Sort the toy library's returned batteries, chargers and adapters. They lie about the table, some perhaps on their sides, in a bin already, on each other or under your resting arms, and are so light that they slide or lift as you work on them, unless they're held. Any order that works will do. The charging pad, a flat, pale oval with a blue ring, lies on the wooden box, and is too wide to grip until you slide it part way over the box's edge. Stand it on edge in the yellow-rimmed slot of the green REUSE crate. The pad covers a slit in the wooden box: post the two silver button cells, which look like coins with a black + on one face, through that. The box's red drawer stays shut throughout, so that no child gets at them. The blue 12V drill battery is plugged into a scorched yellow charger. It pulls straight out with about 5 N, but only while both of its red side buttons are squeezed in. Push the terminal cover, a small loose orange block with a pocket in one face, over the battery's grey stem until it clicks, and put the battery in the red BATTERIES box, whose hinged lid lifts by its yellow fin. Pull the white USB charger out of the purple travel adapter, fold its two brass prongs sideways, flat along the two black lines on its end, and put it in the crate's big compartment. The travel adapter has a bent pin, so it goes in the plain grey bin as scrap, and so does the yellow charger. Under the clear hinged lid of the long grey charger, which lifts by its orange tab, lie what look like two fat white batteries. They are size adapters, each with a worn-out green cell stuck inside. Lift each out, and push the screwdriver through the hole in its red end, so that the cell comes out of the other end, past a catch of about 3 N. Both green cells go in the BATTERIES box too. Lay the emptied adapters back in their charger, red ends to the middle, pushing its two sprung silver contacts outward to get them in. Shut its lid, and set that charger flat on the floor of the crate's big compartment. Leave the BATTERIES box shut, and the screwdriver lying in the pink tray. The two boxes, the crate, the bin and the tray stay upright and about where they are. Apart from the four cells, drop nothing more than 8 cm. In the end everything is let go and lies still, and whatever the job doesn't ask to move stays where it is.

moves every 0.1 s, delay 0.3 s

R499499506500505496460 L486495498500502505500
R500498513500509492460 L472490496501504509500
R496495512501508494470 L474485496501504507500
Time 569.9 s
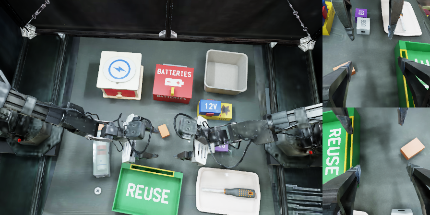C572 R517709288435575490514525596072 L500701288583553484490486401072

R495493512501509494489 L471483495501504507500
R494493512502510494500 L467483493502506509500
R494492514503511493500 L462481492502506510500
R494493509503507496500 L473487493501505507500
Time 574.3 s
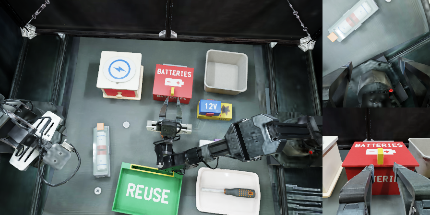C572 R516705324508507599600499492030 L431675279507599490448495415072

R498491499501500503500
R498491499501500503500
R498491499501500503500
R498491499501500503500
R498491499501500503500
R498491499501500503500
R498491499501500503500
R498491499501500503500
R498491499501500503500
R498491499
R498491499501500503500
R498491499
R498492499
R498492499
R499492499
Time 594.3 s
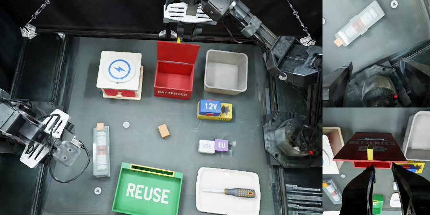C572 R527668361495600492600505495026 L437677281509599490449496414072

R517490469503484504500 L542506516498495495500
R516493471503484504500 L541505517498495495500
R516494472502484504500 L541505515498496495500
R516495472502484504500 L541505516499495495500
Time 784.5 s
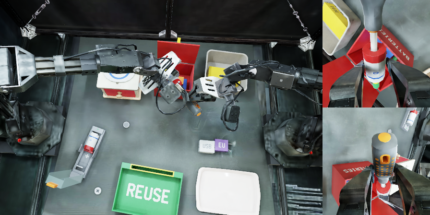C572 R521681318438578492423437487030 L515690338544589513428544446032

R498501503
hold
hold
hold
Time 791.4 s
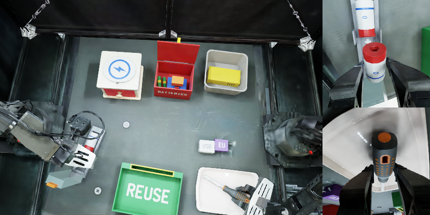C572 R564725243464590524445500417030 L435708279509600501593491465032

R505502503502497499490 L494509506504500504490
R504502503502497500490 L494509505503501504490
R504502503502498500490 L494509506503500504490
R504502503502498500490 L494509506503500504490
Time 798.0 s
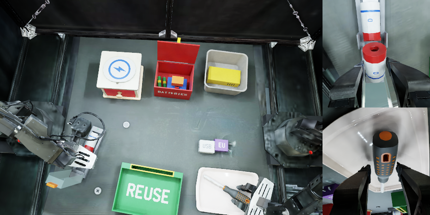C572 R564725243464590524446501416039 L434711280506600505594496465032

R502501502 L494508506503501504490
R502501502 L494508507503500504490
R502501502 L494508507503500504490
R502501502 L494508507503500504490
R502501502 L494508507504501504490
R502501502 L494508507504501504490
R502501503 L494508507504500504490
R502501502 L494508507503500504490
R502501502 L495508507503501503490
R502501502 L494508507504500504490
R502501502 L494508507504500504490
R502501502 L494508507503501504490
R502501502 L494512507503501504490
R502501502 L495515506503500503490
R502501502 L494519507504500504490
R502501502 L494520508504500504490
R502502503 L493518506503500504490
R502501502 L493516504502500504490
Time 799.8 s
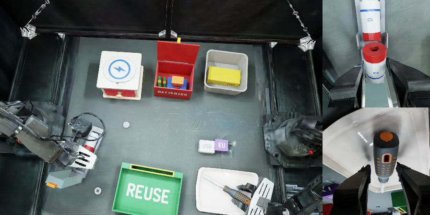C572 R565725243464590524446501416039 L434712280506600505593496465032

R502501502 L491514503501500505490
R502501502 L491513502500500506490
R502501502 L490513502499500506490
R502501503 L491513502498500506490
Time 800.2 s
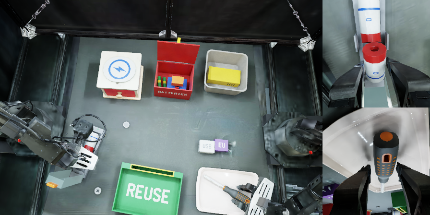C572 R565725243464590524446501416039 L434716280506600505593496465032

R502501502 L492514504497500506490
R502500501 L492515506496500507490
R502501502 L492516507495499507490
L492516507495499507490
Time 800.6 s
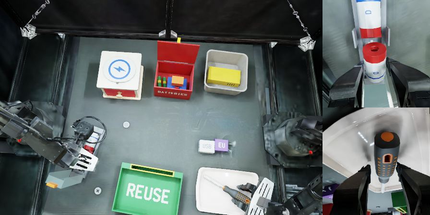C572 R565726243464590524446501416039 L433717278504600499593496464032

R501501502 L492516507496499507490
R501501502 L492517507496499507490
R501501502 L491517507497499507490
L491517507498498506490
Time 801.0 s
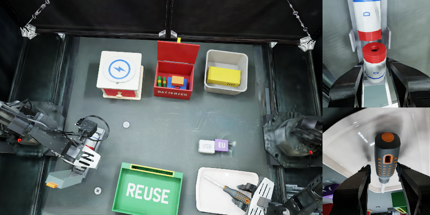C572 R565726243464590524447501415039 L434720278501600490593495464032

L490514506500499506490
R501501502 L491511506501500505490
L491509506501500504490
L491509507502500505490
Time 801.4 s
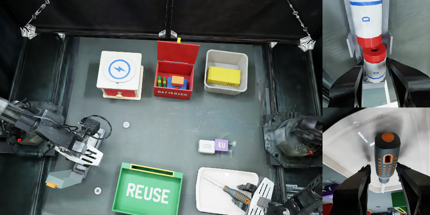C572 R565726243464590524447501415039 L434723278499599485594496465032

L492508506502499504490
L492508506502500504490
L491508506502500505490
L492508506502499504490
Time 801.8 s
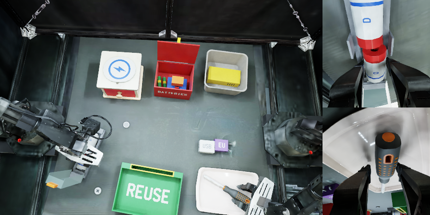C572 R565726244464590525447502415039 L434724278499599484594496465032

L492508506502499504490
L491508506502500505490
L491508506502500505490
L492508506502499504490
L492508506502500504490
L492508506502500504490
L492508506502500504490
L491508506502500505490
L492508506502500504490
L492508506502499504490
L491508506502500505490
L491508506502500505490
L492508506502499504490
L491509506502500504490
L491508506502500505490
L491508506502500505490
L492508506502499504490
R500485500 L493508506502500504514
R500470500 L491508506502500505513
R499458500498500500500 L491508506502500505509
R497453497496499500500 L491508506502500505500
R497458498496499499500 L492508506502500504500
R495458499495499499500 L492508506502499504500
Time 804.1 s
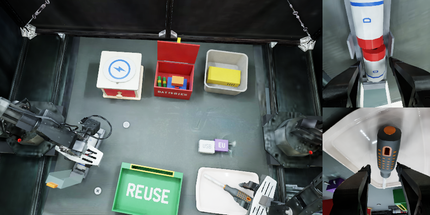C572 R566721245464590526447504415040 L434724278499599484594496465043

R495457501494499498500 L492508506502500504500
R494454501493499499500 L491508506502500505500
R495466500494500499500 L491508506502500505500
R495458502494499499500 L491493506502500504500
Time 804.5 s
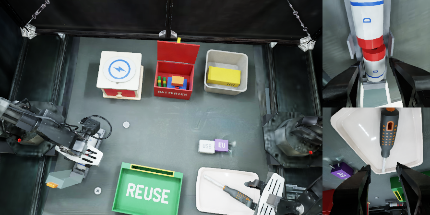C572 R566709245465591523450503413040 L434724278499599484594496465044

R494445505493497498500 L492478506502501503500
R491435514492500497500 L495461504500505497500
R489435521491502497500 L496453502499508492500
R487443533492507498500 L497453500498511488500
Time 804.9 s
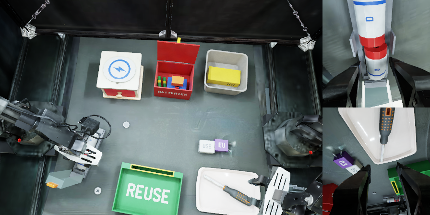C572 R565694247467593517454500411040 L433721278498599484594496465044

R485450542493511499500 L497456498498514486500
R485465543494512500500 L498465498499513487500
R485476541496513501500 L498473499500512490500
R486482538497512501500 L499477499500511491500
